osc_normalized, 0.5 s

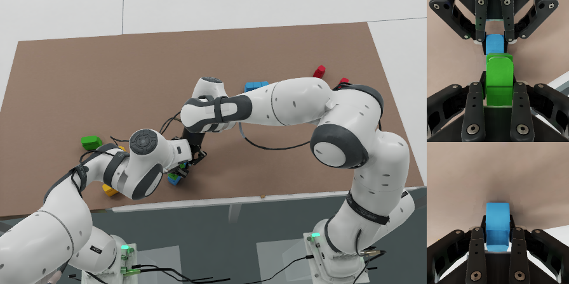R 274 118 25, -50 35 -79, -57 -82 -1, 31. L 235 141 84, 14 -11 -98, -58 -82 1, 32. Camera -161 27 1131, 43 -2 -90, -7 -100 -1

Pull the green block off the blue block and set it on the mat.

[0.002, 0.001, 0.000, 0.002, -0.004, -0.002, 1.00, -0.001, -0.001, 0.051, 0.000, 0.000, 0.000, 1.00]
